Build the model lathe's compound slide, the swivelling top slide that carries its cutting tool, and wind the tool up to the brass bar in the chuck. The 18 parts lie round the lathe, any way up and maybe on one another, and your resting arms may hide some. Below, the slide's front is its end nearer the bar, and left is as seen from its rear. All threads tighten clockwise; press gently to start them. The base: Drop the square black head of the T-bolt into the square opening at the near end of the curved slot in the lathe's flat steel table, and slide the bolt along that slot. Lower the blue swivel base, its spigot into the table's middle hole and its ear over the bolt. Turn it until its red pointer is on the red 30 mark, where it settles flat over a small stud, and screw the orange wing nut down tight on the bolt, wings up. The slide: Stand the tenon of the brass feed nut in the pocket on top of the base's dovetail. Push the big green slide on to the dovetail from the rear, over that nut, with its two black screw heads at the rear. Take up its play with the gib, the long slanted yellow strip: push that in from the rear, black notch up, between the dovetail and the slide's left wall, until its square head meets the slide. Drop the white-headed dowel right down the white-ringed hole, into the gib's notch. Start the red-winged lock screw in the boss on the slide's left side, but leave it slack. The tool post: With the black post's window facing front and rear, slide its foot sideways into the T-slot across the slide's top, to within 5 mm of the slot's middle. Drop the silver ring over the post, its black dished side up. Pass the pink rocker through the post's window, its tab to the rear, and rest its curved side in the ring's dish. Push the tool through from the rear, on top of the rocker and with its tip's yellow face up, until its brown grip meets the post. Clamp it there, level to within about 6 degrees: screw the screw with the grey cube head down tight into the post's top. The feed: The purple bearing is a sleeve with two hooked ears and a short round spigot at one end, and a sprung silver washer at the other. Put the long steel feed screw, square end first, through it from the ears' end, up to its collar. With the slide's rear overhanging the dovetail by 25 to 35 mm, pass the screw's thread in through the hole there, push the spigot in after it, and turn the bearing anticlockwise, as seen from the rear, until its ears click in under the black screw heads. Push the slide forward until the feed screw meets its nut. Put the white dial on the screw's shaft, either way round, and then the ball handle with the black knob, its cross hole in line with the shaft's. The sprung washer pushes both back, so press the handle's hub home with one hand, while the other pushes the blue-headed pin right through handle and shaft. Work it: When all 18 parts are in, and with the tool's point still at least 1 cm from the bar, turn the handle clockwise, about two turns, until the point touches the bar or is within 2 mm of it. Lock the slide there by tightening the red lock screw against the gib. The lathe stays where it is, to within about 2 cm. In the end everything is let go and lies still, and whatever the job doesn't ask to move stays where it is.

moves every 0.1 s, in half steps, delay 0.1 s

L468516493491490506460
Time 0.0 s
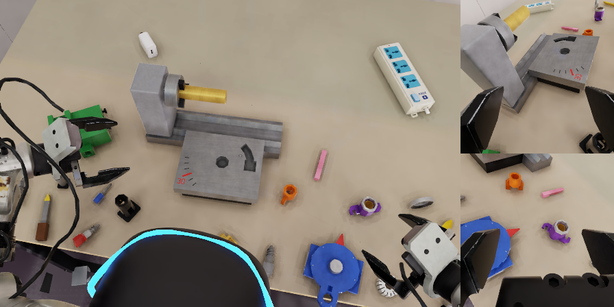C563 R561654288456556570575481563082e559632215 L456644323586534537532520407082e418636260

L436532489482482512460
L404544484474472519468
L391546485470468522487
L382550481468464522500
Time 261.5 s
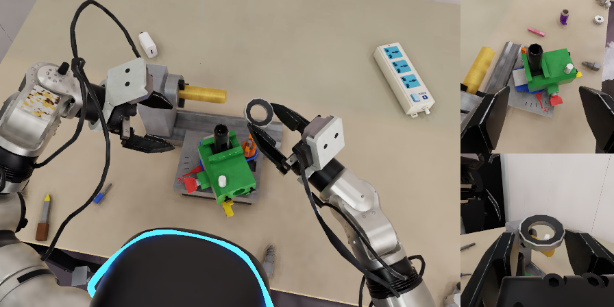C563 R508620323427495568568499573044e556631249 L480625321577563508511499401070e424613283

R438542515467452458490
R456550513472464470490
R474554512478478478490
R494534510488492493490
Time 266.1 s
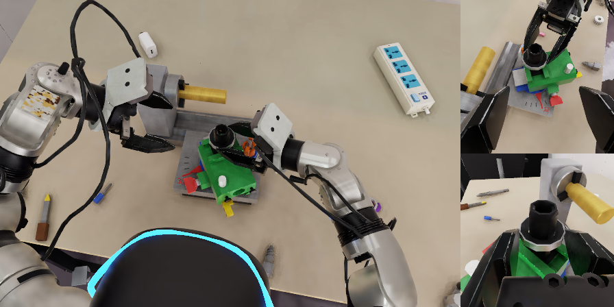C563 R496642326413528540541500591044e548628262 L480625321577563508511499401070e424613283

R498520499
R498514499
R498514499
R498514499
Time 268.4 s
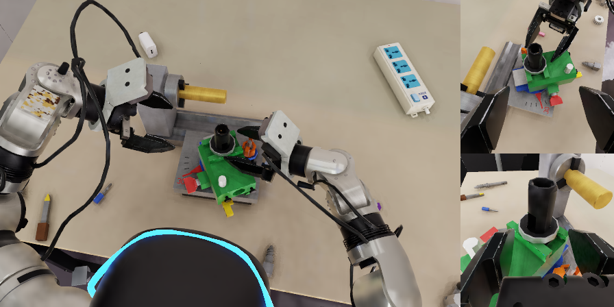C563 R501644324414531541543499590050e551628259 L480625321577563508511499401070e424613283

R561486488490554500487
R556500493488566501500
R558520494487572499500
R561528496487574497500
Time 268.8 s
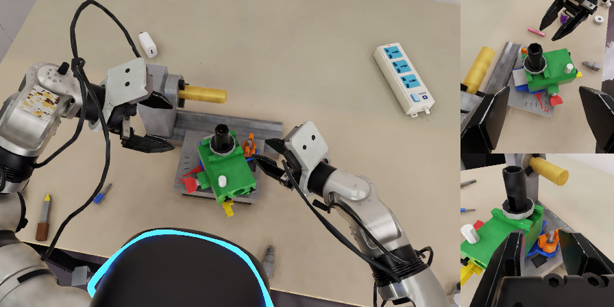C563 R513645322432536565570503571033e558628249 L480625321577563508511499401070e424613283

R566536499488576495500
R567542498486576495500
R571550497486576495500
R571554495486576495500
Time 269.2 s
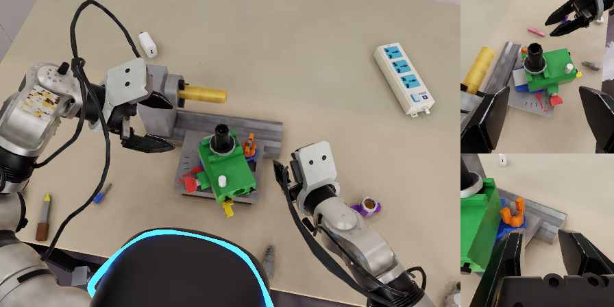C563 R524653322469544584594504533033e558633243 L480625321577563508511499401070e424613283

R574564493486578495500e461556491
R574570493486578493500e450558498
R574572493486572493500
R576566492487566489500
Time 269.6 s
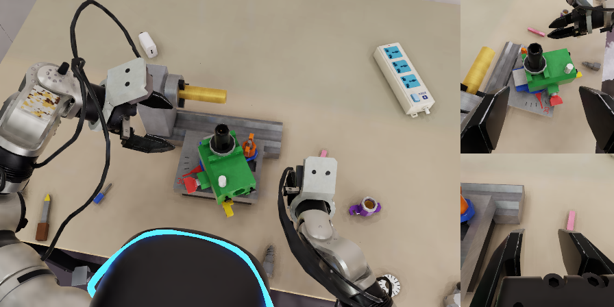C563 R535664321508552585599504488033e552641242 L480625321577563508511499401070e424613283

R550542492492542492500
R525520494497520495500
R511506495499506496500
R501504498
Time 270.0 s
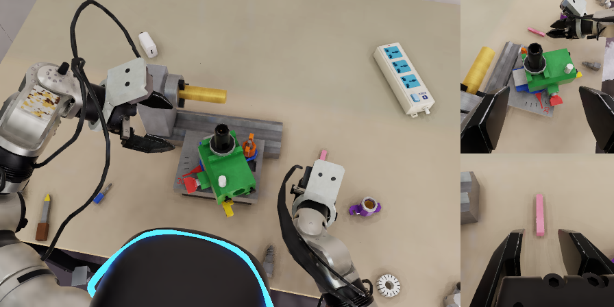C563 R543671320529555579594500466033e547645243 L480625321577563508511499401070e424613283

hold
hold
hold
hold
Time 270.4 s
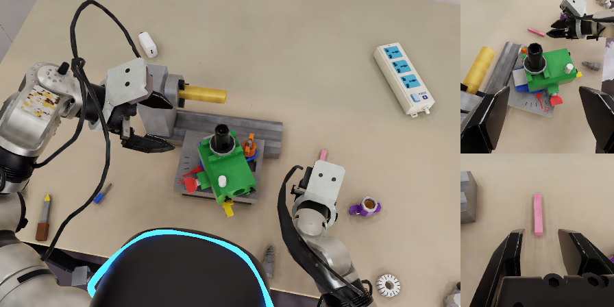C563 R543671320530555578594499465033e547645243 L480625321577563508511499401070e424613283

hold
hold
R507516519502500500500
R514532540
R517536545
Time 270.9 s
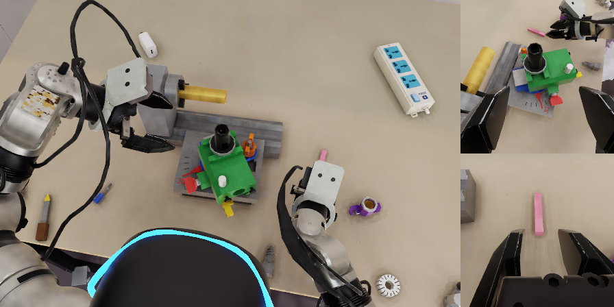C563 R543673321530554578594499465033e546645244 L480625321577563508511499401070e424613283

R518528539502502500500
R516522531
R514518532
R511510522
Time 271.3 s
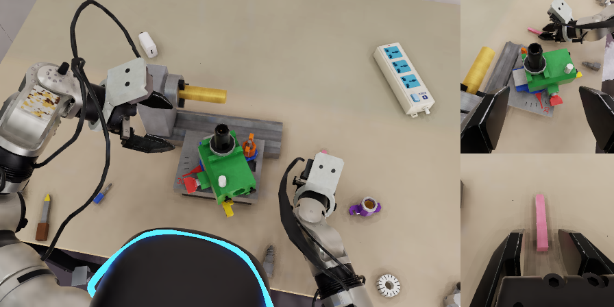C563 R546679328530554578593500464033e544645248 L480625321577563508511499401070e424613283

R505504513
R501498506501498498467
R499496504501498498467
R497496505500498500481
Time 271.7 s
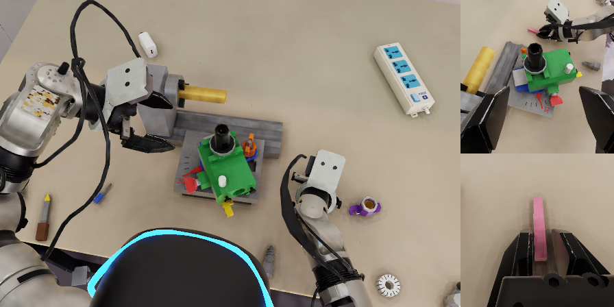C563 R547679329531554579593500464015e543645250 L480625321577563508511499401070e424613283

R499496502500500500491
R499496502500500500491
R499496502502500500491
R499498502
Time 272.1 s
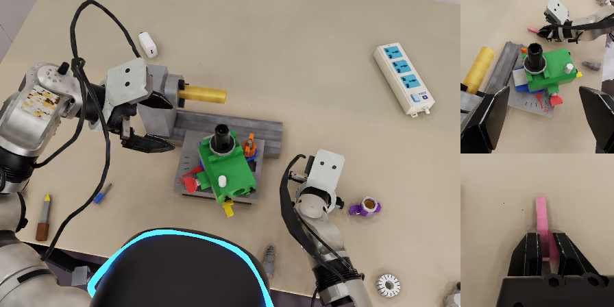C563 R547679330531554579593499464010e543645250 L480625321577563508511499401070e424613283

R499498502
R499480502
R500464502
R500454500
R500454500
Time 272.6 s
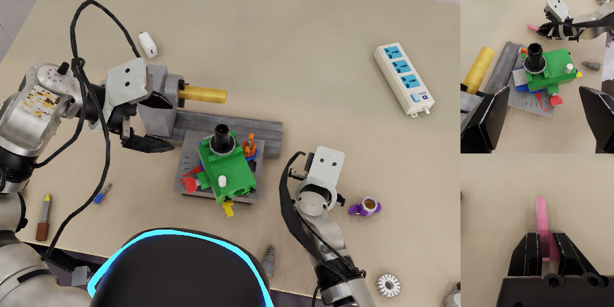C563 R547676330531553579594498465010e544644250 L480625321577563508511499401070e424613283

R501472498
R502486500
R504496499
R504498499
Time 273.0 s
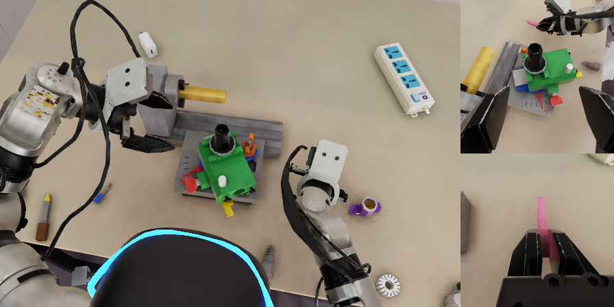C563 R546671330531553579594498465010e545643251 L480625321577563508511499401070e424613283

R504498499
R504498499
hold
hold
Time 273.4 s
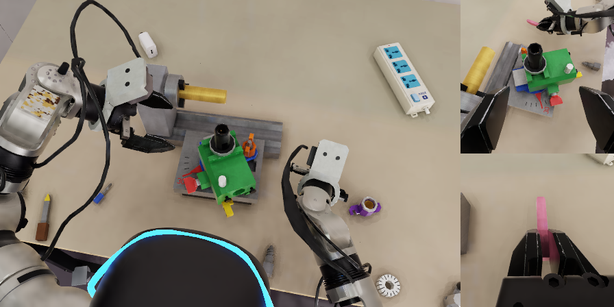C563 R547671330531553579594498465010e545643250 L480625321577563508511499401070e424614282

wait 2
R476476487498488500491 L500524492502498481500
R453452474496476501491 L502548481504498464500
R425430460496464501491 L505558470510502446500
R409426454494458501491 L511542471518504438500
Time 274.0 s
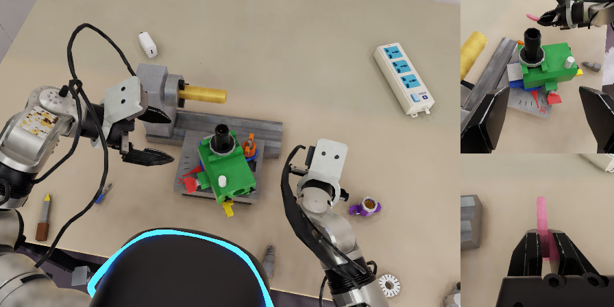C563 R543665328525553581596498472010e548642249 L479634319583555508513494401070e422621277

R399428448494454501491 L509532477519502442500
R397434447494452501491 L506526482517500451500
R394436445496450501491 L500514492514500474500
R396440443494450499491 L497506497508500490500
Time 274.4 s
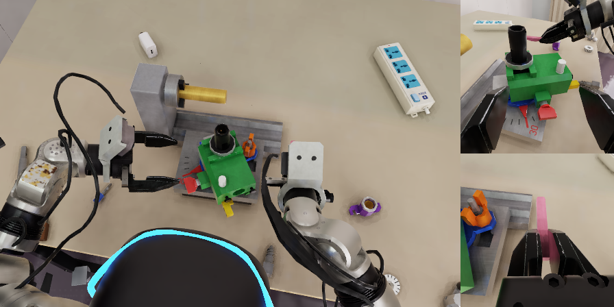C563 R526653320503555583600498498010e550639250 L480641314596524511512496401070e421636267

R395456441494450499491
R395470439492450500491 L499502496
R415490465492462500491 L501502496
R434498491494472499491 L501502496
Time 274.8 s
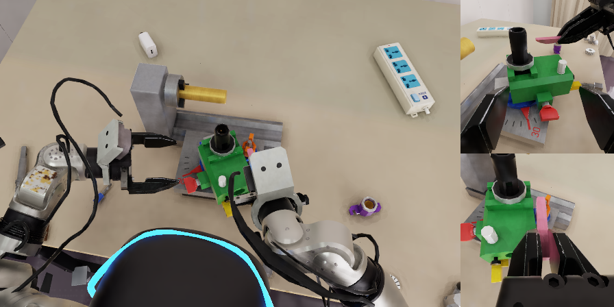C563 R506643310477556579595497530010e549636255 L480641314597521512512499401070e421638266

R468508505494488499491 L501502496
R487510505496496499491
R499508502
R498506500
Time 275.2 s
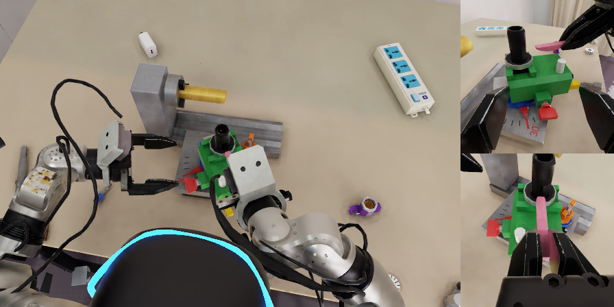C563 R502643310472558577594498535010e548635258 L480642314597522512512499401070e421638265

R500504502
R500504502
R500504502
hold
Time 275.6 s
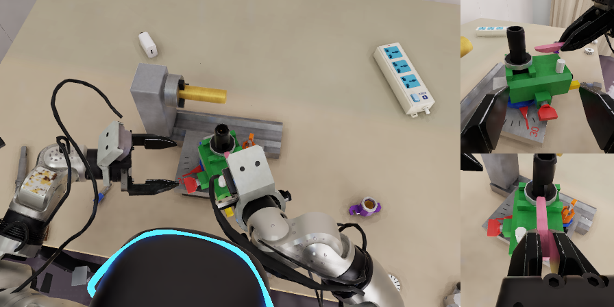C563 R502644310472558576594498535010e547635258 L480642314597522511512499401070e421638265

hold
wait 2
R499502506503500503491
R498504511506500507491
R500504510506500507491
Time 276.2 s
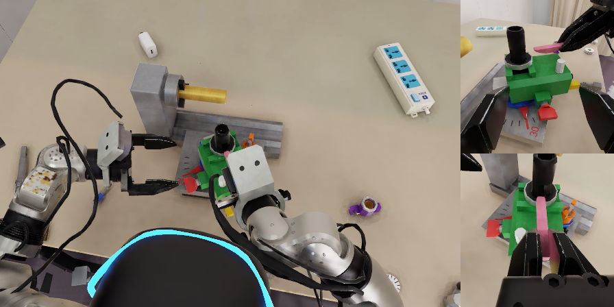C563 R501645311471557577594499535010e547636257 L480642314597522511512499401070e421638265

R503502514508500506491
R501500514510500508491
R501500512508502506491
R502496508505502505491
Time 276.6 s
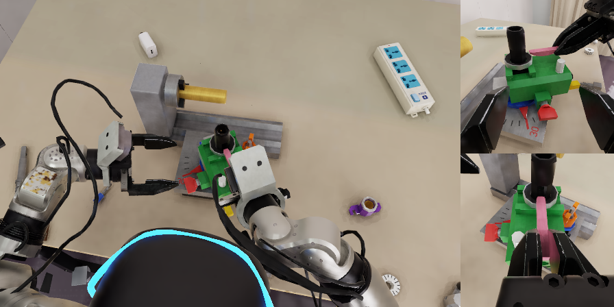C563 R501646313470554578593501536010e547637256 L480642314597522511512499401070e421638265

R500496502
hold
hold
R500498502
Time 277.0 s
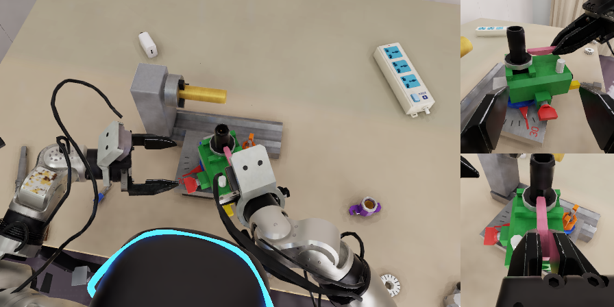C563 R501645313469553579593501536010e547638255 L480642314597522511512499401070e421638265

R499496504503500503491
R498498507
R498498507
R498500509
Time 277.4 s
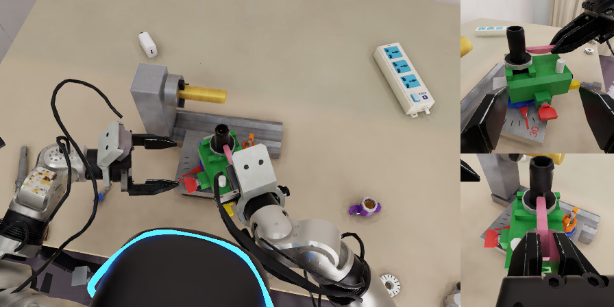C563 R501645314468551580593502535010e547638255 L480642314597522511512499401070e421638265

R495502512
R496500509
R497500505
hold
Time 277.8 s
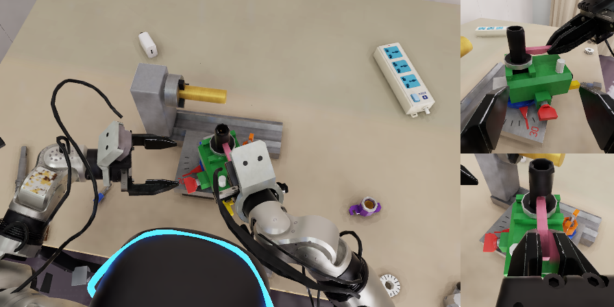C563 R501645315468551580594503535010e546638256 L480642314597522511512499401070e421638265

hold
R495500512
R493500520
R491500525
R493502522
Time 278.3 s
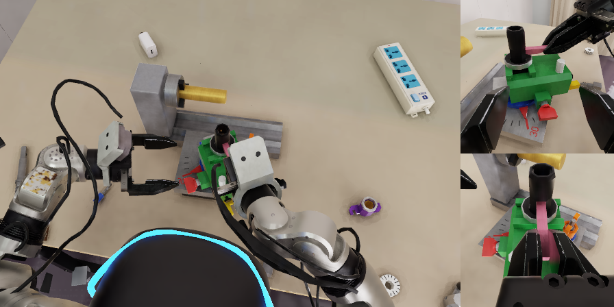C563 R500645317468551580593503535010e545637257 L480642314597522511512499401070e421638265

R494502516
R494502516
R494500516
R494500516
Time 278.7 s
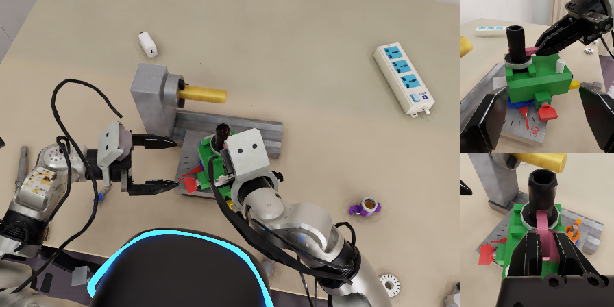C563 R499645320469551580594503535010e544637259 L480642314597522511512499401070e421638265

R495504512
R494506510
R495504505
R497502503
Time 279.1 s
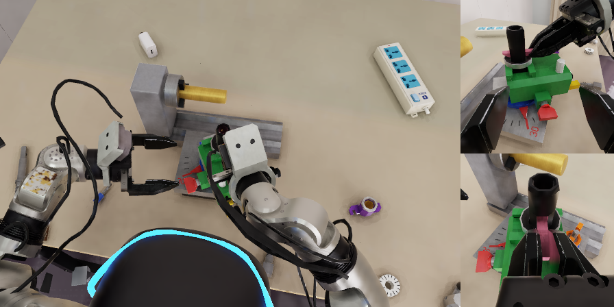C563 R498646322469551580594503535010e543636260 L480642314597522511512499401070e421638265

hold
hold
R498502499500498500514 L468512497490480509462
R498502499500498500506 L437524493479462517462
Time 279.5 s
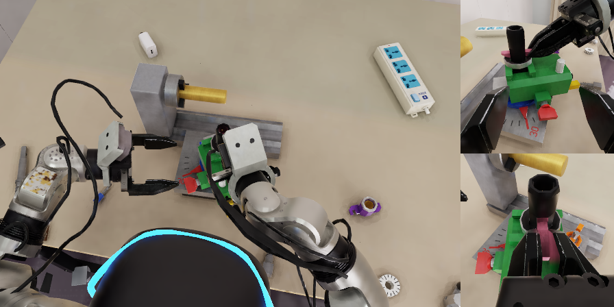C563 R498646323469551580594503535010e543636260 L479642314597523513513498401064e420637264

R507488478 L413528488473446523475
R520476456 L411520490472444521494
R528466444514502489514 L407520491473442523500
R530464446527502477515 L404520492471440523500
